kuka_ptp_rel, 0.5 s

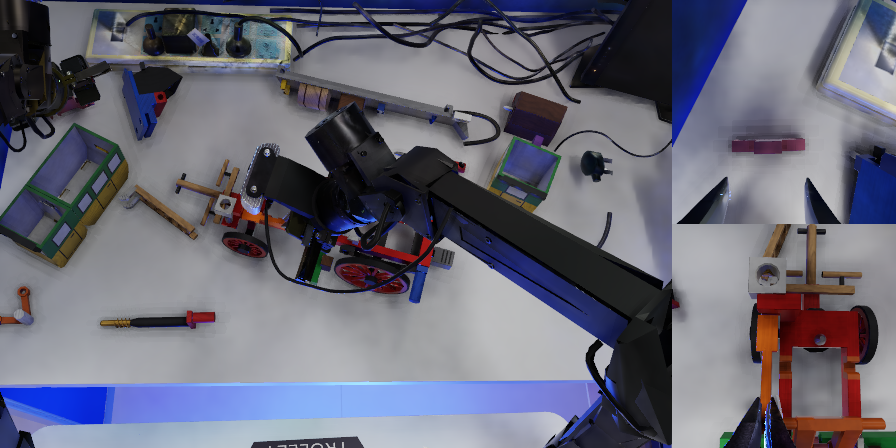R joints 41 100 76 -35 -15 -28, 300 10 117, 16 52 -84, 95 -30 0, 6. L joints 0 116 88 -29 -7 -22, 509 324 71, 49 12 -86, 38 -92 9, 46. Camera -4 10 856, 38 -7 -92, -4 -100 6

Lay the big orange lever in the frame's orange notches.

R: PTP_REL {A1 0.91, A2 2.04, A3 1.89, A4 0.41, A5 0.36, A6 0.83}
R: GRIP(0.0)
L: GRIP(46.3)
